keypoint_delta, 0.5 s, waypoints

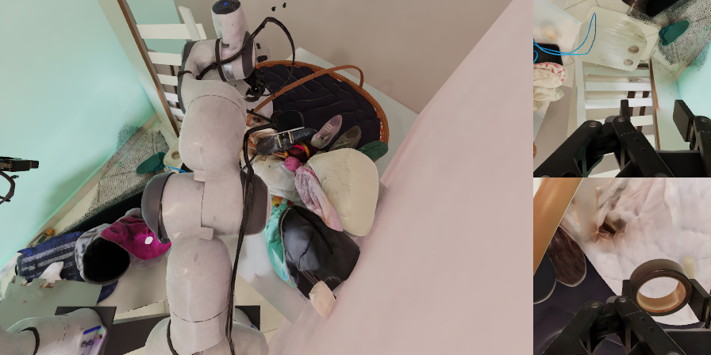R -60 675 673, 11 98 16, -85 1 53, 54. L -642 569 323, 7 88 47, -99 0 15, 45. Camera 975, 0 90 44, 100 0 0

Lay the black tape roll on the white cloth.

R530526536463501526529499479 L499500500506500500497500500
